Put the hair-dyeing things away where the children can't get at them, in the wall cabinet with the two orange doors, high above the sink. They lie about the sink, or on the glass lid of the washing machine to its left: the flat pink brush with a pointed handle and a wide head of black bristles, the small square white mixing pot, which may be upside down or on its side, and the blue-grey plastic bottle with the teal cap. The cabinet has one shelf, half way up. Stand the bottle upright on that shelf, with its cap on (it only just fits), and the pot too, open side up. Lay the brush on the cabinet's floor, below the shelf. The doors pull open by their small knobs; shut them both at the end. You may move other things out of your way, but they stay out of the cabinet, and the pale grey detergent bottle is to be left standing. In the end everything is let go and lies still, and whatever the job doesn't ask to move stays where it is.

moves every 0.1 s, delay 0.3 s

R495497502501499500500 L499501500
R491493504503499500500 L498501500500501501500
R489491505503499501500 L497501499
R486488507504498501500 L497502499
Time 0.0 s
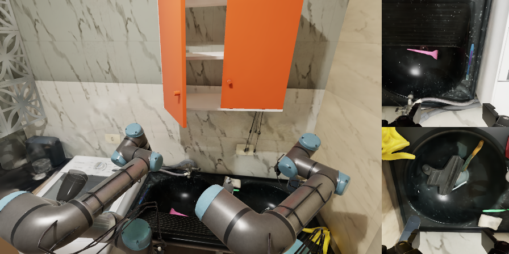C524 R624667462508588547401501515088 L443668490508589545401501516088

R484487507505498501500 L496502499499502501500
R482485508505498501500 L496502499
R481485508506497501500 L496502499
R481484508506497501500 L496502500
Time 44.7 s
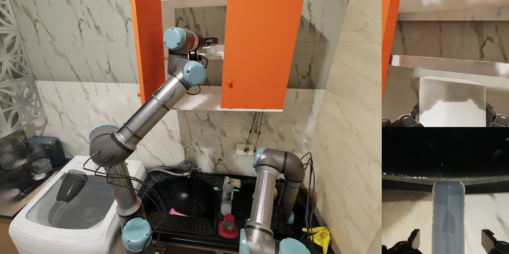C524 R666728521583511554445500584088 L521510514544508589411513543084

L505501517
L505501517
L505500517
L505500518
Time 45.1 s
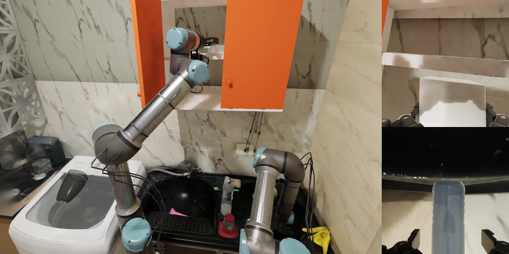C524 R666728521583511554445500584088 L522510519544508589411513543084

L504500517
L504500514
L503500513
L503501512
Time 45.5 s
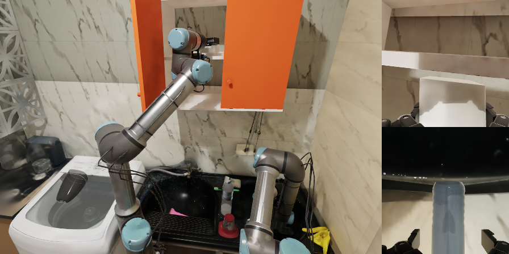C524 R666728521583511554445500584088 L524511523544508589411513543084

L503501511
L503501510
L503501509
L503501508
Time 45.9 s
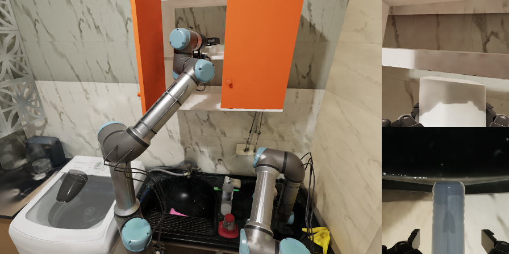C524 R666728521583511554445500584088 L524511526544508589411513543084

L502501508
L502501507
L501500505
L501501504
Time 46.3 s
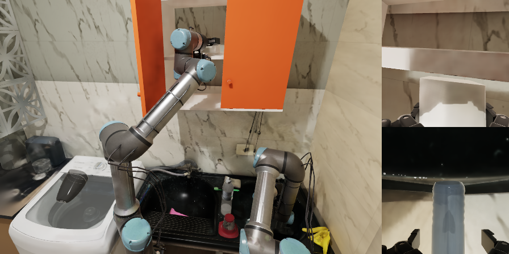C524 R666728521583511554445500584088 L525511529544508589411513543084

L501501504
L501502504
L501502504
L501502503
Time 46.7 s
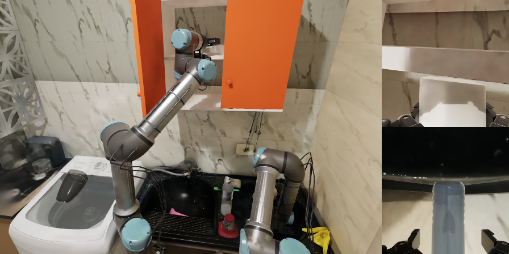C524 R666728521583511554445500584088 L526511530544508589411513543084

L501502503
L502502503
L502503503
L502503503
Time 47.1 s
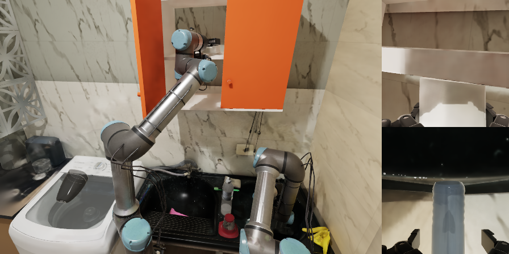C524 R666728521583511554445500584088 L526511531544508589411513543084

L501503503
L501503504
L502504504
L502503504
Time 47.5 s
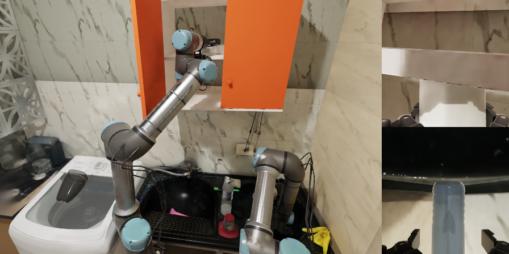C524 R666728521583511554445500584088 L526512532544508589411514543084

L502503503
L501502502
L501502501
hold
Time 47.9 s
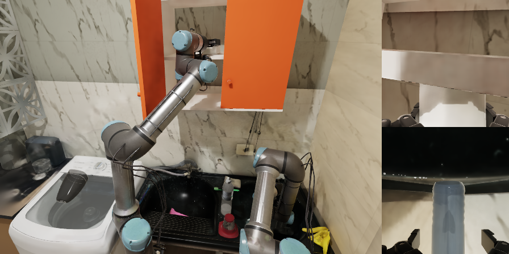C524 R666728521583511554445500584088 L526512533544508589411514543084

hold
L501502500
L500503500
L500502500500500500514
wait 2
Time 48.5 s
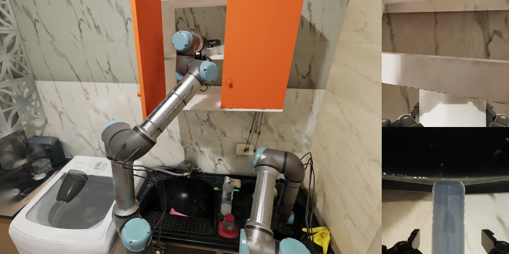C524 R666728521583511554445500584088 L527513533544508589411513543084

hold
hold
hold
hold
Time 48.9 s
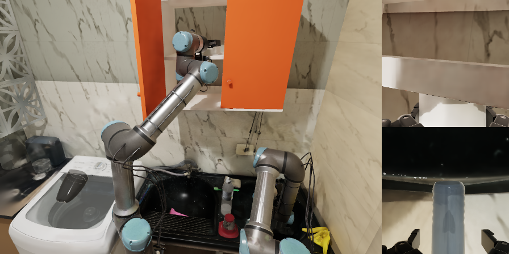C524 R666728521583511554445500584088 L527513533544508589411513543086

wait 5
L499500497
L498499495
L496499490
L494498486
L494499487
L493498484
